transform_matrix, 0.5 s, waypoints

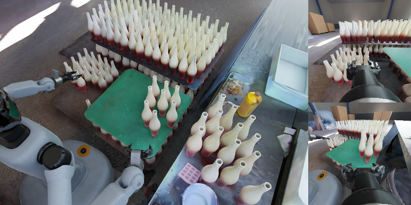R 296 -445 199, 74 31 -59, 38 -93 -1, 102. L 677 345 77, 90 -7 -43, -8 -100 0, 63. Camera -108 -730 1271, 53 26 -81, 43 -90 0
right matrix: 0.553 0.379 0.742 0.296 0.216 -0.925 0.312 -0.445 0.805 -0.013 -0.594 0.199; gripper: 0.102
left matrix: 0.425 -0.083 0.902 0.677 -0.035 -0.997 -0.075 0.345 0.905 0.000 -0.426 0.077; gripper: 0.063

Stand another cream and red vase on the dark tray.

left matrix: 0.396 -0.340 0.853 0.622 -0.140 -0.940 -0.310 0.179 0.907 0.004 -0.420 0.142; gripper: 0.064
